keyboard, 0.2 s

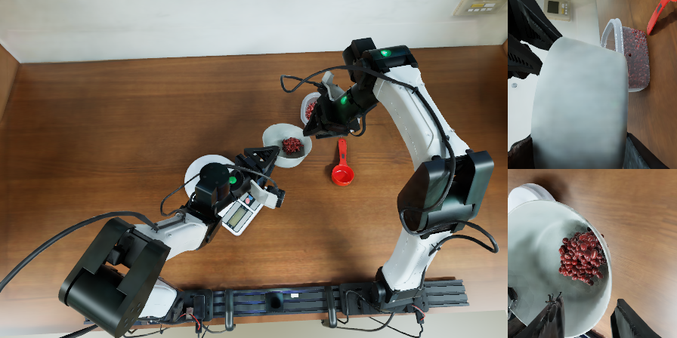R 135 678 379, -53 84 -9, 84 54 9, 25. L 41 705 331, 73 17 66, -5 98 -20, 51. Camera 864, 0 92 39, 100 0 0

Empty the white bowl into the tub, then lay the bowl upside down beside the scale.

R> d18 r11 i3 e1 l1 L> f1 k2 q1 l1 x6
